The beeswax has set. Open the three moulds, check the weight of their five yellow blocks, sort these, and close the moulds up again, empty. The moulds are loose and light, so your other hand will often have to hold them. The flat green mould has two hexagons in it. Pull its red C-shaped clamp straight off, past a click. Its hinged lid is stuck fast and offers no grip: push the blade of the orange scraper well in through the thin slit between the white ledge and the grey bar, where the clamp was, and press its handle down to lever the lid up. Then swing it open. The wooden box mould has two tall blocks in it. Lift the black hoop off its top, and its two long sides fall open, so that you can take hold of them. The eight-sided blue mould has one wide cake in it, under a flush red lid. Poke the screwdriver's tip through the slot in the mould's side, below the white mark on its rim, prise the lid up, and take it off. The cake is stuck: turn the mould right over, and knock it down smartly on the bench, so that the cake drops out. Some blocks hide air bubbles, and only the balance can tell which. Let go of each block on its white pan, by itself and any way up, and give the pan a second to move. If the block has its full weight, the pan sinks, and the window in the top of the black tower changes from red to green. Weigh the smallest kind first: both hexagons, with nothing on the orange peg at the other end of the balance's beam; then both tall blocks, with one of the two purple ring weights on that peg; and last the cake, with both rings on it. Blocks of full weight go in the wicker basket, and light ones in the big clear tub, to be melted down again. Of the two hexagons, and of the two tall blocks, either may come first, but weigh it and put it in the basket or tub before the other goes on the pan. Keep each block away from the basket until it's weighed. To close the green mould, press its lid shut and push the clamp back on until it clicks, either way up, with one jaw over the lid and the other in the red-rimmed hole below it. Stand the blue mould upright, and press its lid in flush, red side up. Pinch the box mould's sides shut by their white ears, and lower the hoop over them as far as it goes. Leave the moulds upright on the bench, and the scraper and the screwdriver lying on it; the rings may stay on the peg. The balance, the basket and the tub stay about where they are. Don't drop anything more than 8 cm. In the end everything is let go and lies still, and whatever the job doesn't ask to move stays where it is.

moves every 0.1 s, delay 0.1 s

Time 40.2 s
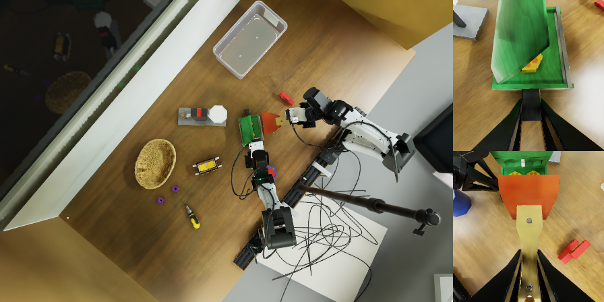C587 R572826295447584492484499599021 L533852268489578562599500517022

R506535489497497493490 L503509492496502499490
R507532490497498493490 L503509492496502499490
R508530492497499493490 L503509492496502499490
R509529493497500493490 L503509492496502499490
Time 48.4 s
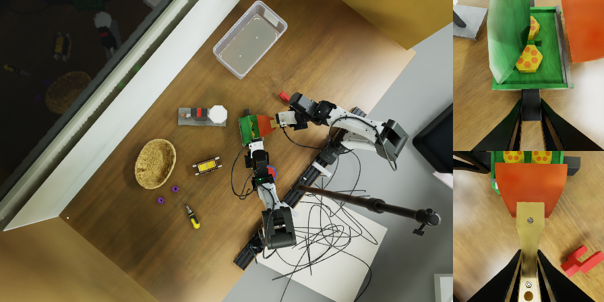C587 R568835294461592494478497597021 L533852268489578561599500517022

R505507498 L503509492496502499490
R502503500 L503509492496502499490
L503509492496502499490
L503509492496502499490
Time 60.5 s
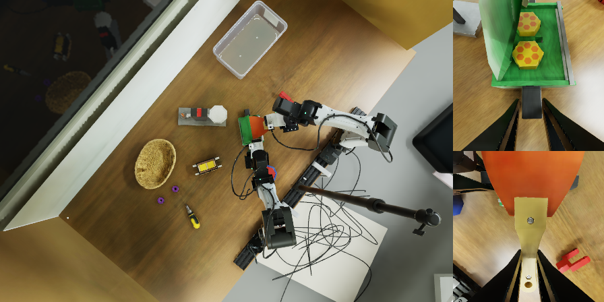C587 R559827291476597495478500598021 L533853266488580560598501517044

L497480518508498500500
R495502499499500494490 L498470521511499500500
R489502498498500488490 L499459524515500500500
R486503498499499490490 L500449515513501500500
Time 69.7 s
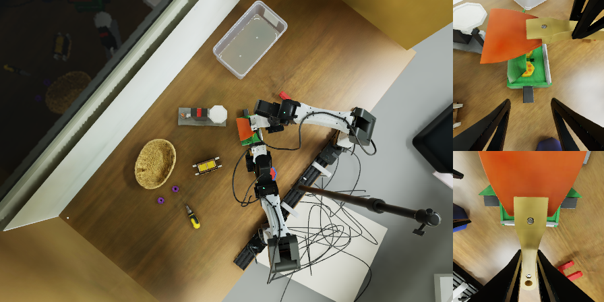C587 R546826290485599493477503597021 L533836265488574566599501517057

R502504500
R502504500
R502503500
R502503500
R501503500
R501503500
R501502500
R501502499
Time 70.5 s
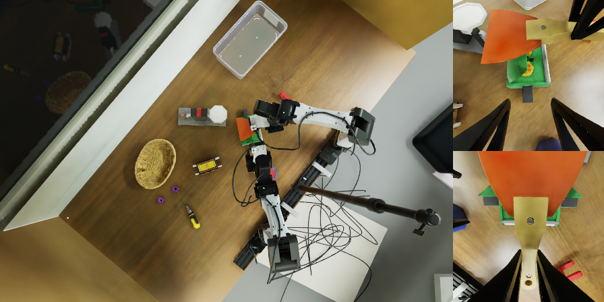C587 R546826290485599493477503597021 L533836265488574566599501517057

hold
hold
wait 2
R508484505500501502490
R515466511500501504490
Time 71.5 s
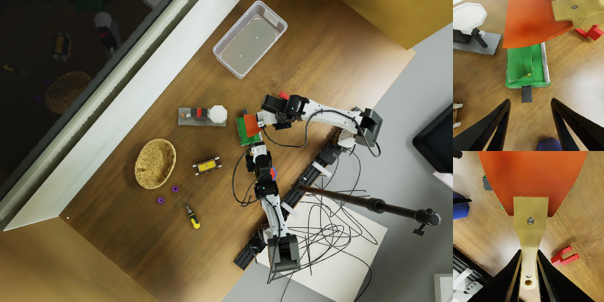C587 R554821293488599494479504598021 L533836265488574566599501517057

R532494504499498503490
R534498506500498505490
R529501507501498507490
R519515504500498504490
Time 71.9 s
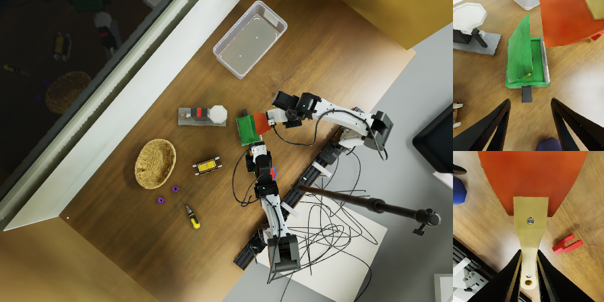C587 R563821294489599493479504598021 L533836265488574566599501517057

R508522503499498503490
R503524500
R502516500
R495507498499499501490
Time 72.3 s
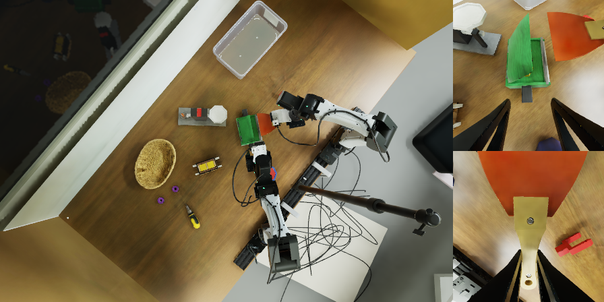C587 R568828295488599494478503597021 L533836265488574566599501517057

R489499497499498503490
R485496498500499504490
R482492499501499505490
R481490500501500506490
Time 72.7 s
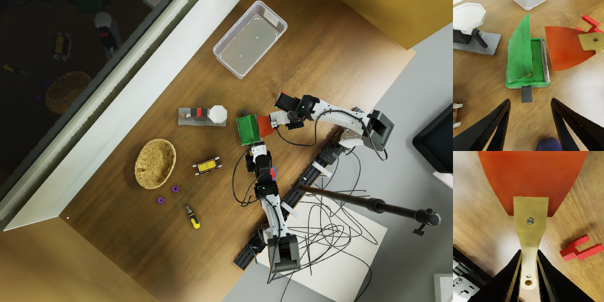C587 R568832294492599492476506597021 L533836265488574566599501517057

R481489501501500506490
R481489501501500506490
R481489501501500506490
R483490501501501506490
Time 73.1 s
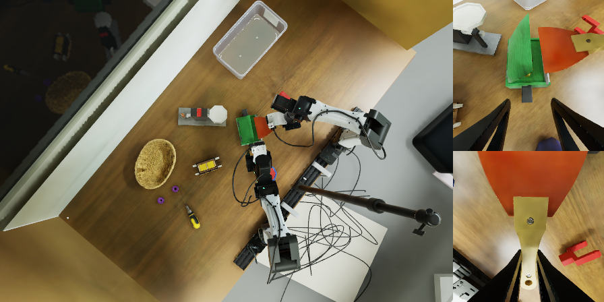C587 R565832293491599492475506597021 L533836265488574566599501517057

R486490502501501506490
R488490503501501506490
R489490503501501506490
R490490503501501506490
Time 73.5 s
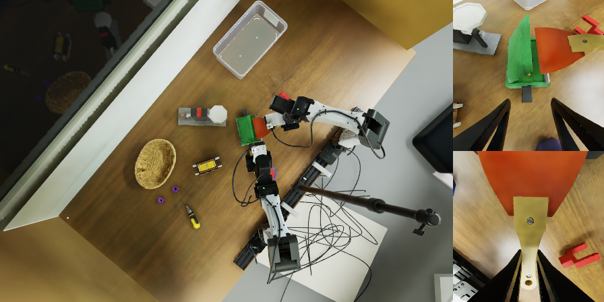C587 R563832292491599492475506597021 L533836265488574566599501517057

R490490503501501506490
R492491502501500505490
R495493501501500504490
R497494500
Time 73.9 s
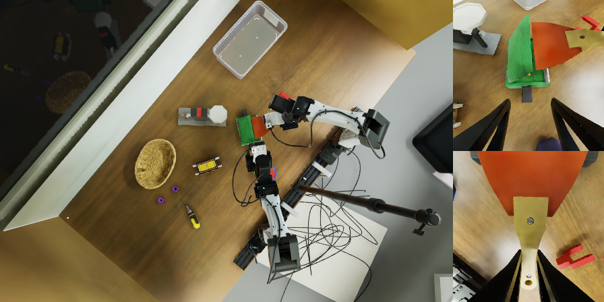C587 R561831293488599493475504597021 L533836265488574566599501517057

R498495500
R499496500
R499498500
hold
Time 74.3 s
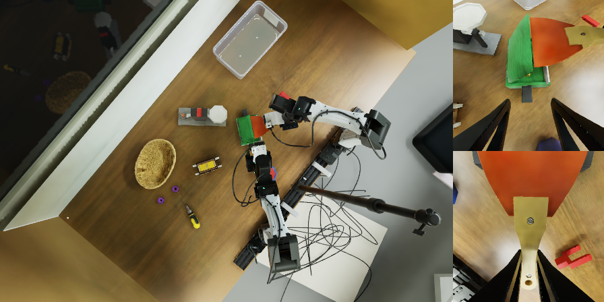C587 R561829293486599493475503597021 L533836265488574566599501517057

hold
R494499499
R488498497
R483499497
R483503496
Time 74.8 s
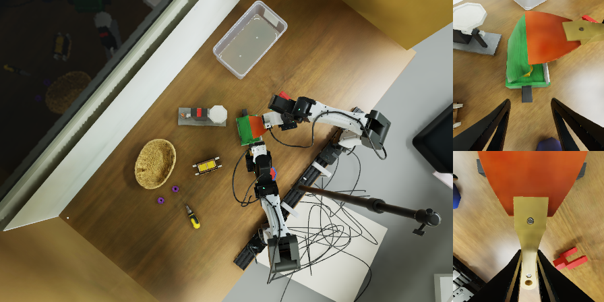C587 R559828293484599494475502597021 L533836265488574566599501517057

R485506496499501496490
R485506496499501496490
R491506498499501496490
R494507499499501495490
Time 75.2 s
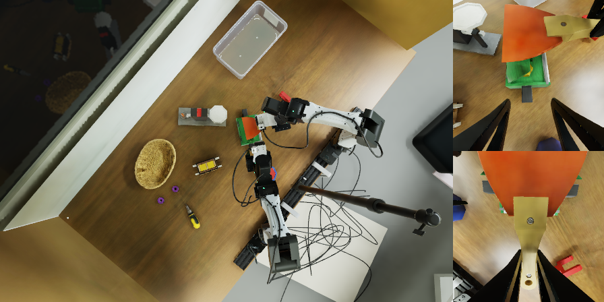C587 R552826291482598494474502597021 L533836265488574566599501517057

R495507498499501495490
R494508498499501495490
R498509498499501495490
R499509499499501495490
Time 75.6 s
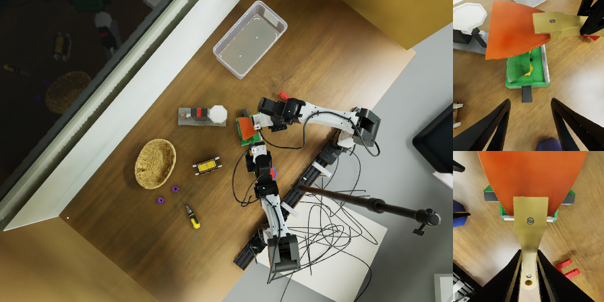C587 R548825291482598493475502597021 L533836265488574566599501517057

R499509498500500495490
R497509498500500495490
R497509498500500494490
R499510500500501494490
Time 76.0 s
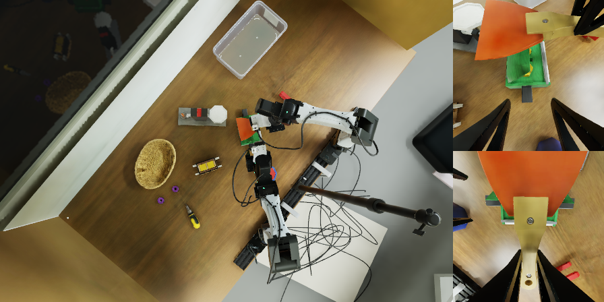C587 R545825290481598493475502597021 L533836265488574566599501517057

R501510500500501495490
R504510501500501495490
R504510501500500495490
R504510501500500495490
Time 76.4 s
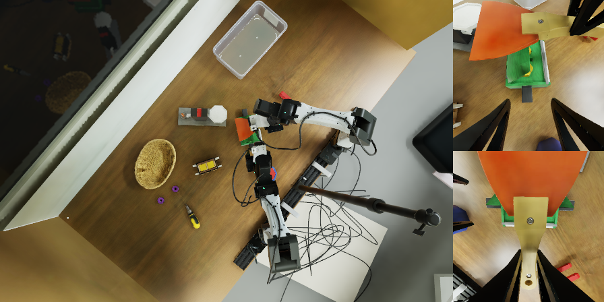C587 R544825290482598493475502597021 L533836265488574566599501517057

R504510501500500495490
R504509501500500495490
R503505501
R501502501
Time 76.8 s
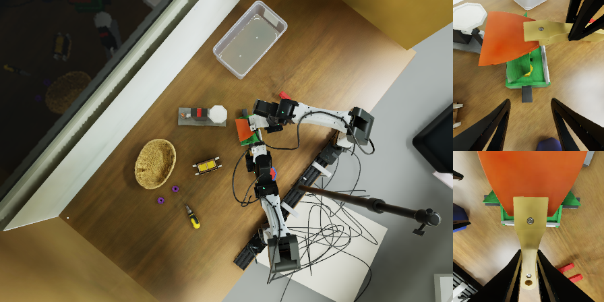C587 R545827290485599492475504597021 L533836265488574566599501517057

R501502501
R501502501
R501502501
R501502501
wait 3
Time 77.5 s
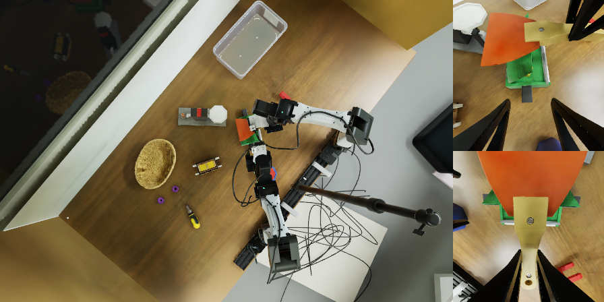C587 R545827290486599492475504597021 L533836265488574566599501517057

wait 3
R508482505501501502490
R515464511501502504490
R526466511501501505490
R530472512502501507490
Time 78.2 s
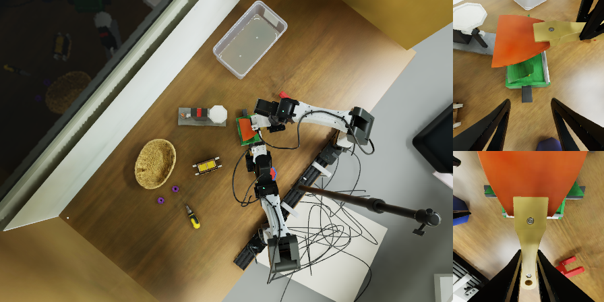C587 R549824291490599492477506597021 L533836265488574566599501517057

R527485506501499504490
R535499502
R539504504
R542505505500498502490
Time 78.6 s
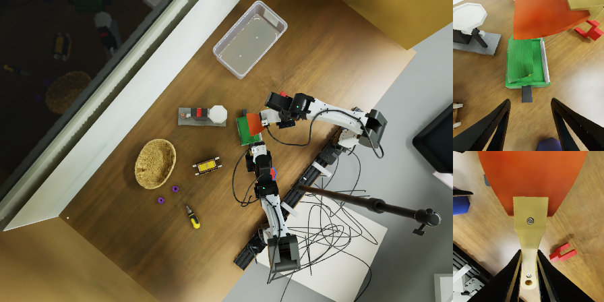C587 R558820294487599494478503598021 L533836265488574566599501517057

R538505506501498504490
R526518502500497503490
R513527499499497501490
R508531496497497499490
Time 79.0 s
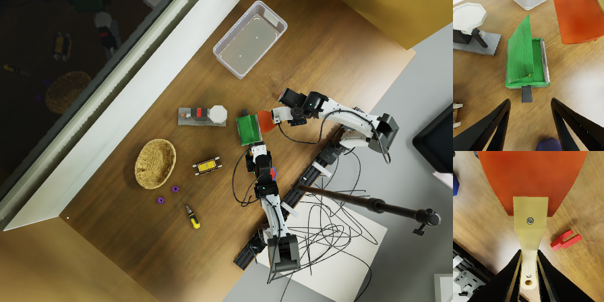C587 R568824297486599495478501598021 L533836265488574566599501517057

R506522496497499499490
R499513495497499500490
R492506493
R489503493
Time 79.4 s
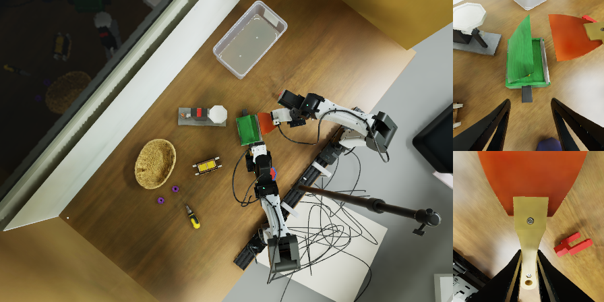C587 R569830297488599494477503597021 L533836265488574566599501517057

R487500492499499502490
R486497495499499503490
R485495496500500504490
R485495497500500504490
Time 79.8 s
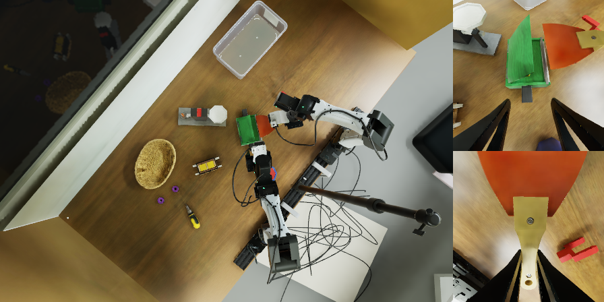C587 R567831295490599493475504597021 L533836265488574566599501517057

R485495497500500504490
R486495498500500503490
R490495498500501503490
R492495499500501503490
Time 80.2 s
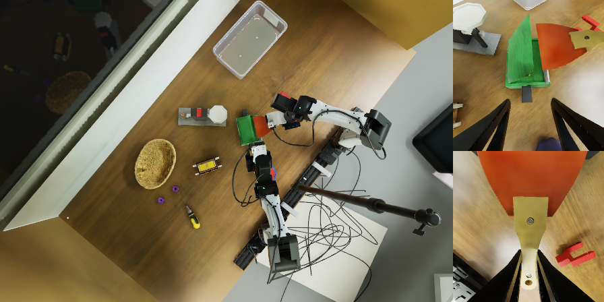C587 R564831294489599493474504597021 L533836265488574566599501517057

R494495500500501503490
R494495500500500503490
R495496499500500503490
R495496499
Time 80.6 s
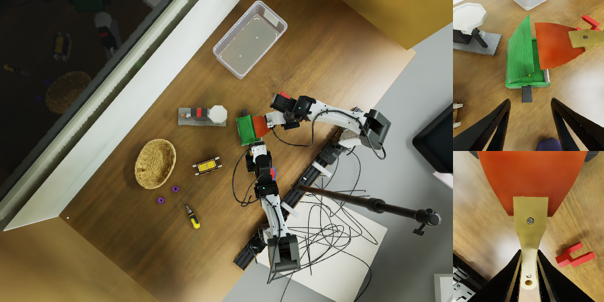C587 R563831294489599493475504597021 L533836265488574566599501517057

R496496499
R497497499
R497497499
R498497499
R499497499
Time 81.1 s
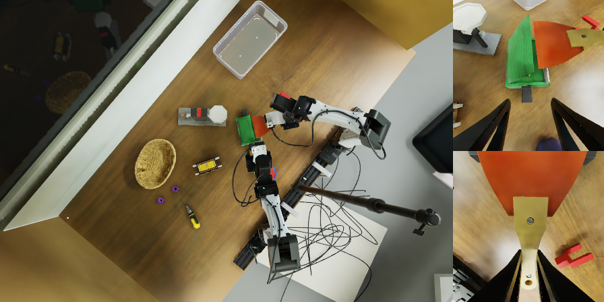C587 R562831294488599493475503597021 L533836265488574566599501517057

R499498500
R499498500
R500498500
hold
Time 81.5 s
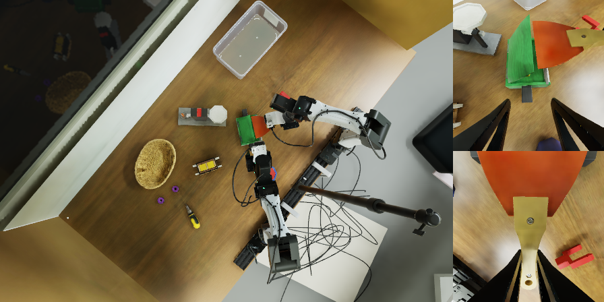C587 R562831294487599493475504597021 L533836265488574566599501517057

hold
hold
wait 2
R501505500501501499490
R502509500503502499490
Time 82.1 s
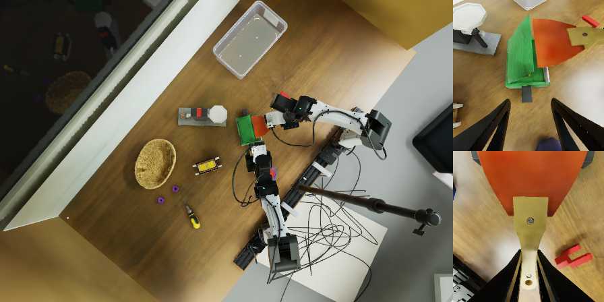C587 R562830294486599493475503597021 L533836265488574566599501517057

R503509500502502498490
R508510500502502497490
R503509499501501496490
R498508497501501496490
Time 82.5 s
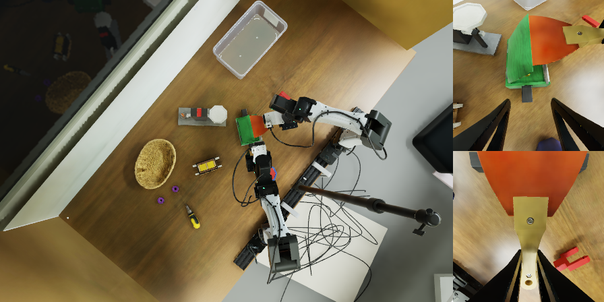C587 R560830294484598495476501597021 L533836265488574566599501517057

R493506496501500496490
R488505498500501497490
R485503499
R484503499500501499490
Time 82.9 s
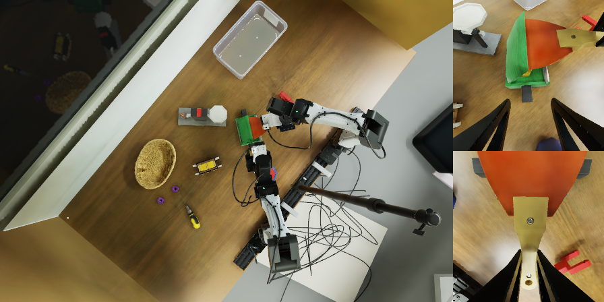C587 R558830292484599495475501597021 L533836265488574566599501517057

R484503498
R484504498
R484505498500501499490
R486506499
